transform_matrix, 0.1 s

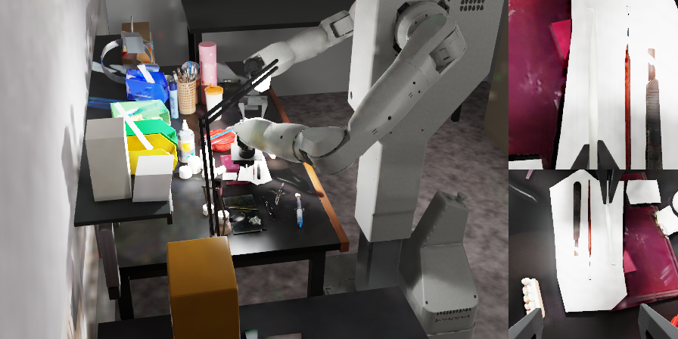R 422 -272 120, 13 73 -67, 98 -18 0, 59. L 474 -114 40, -8 -51 -86, -99 15 0, 5. Camera 785 1741 1131, -15 -85 -51, -98 18 0
right matrix: 0.123 0.984 0.132 0.422 0.657 -0.180 0.732 -0.272 0.744 -0.003 -0.668 0.120; gripper: 0.059
left matrix: -0.132 -0.988 -0.078 0.474 -0.848 0.154 -0.508 -0.114 0.514 -0.001 -0.858 0.040; gripper: 0.005

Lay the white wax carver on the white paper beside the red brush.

right matrix: 0.123 0.984 0.132 0.422 0.657 -0.181 0.731 -0.272 0.743 -0.003 -0.669 0.120; gripper: 0.060
left matrix: -0.141 -0.987 -0.077 0.473 -0.848 0.160 -0.506 -0.117 0.512 -0.006 -0.859 0.036; gripper: 0.000
